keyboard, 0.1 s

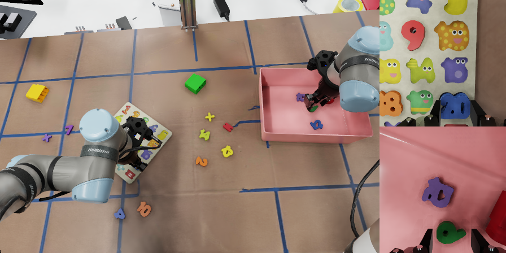R 393 781 418, -1 100 0, 95 1 30, 47. L -229 783 220, 0 100 0, 80 0 -60, 38. Camera 808, -6 91 41, 100 6 0

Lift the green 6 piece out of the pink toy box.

R> x1 L> x38
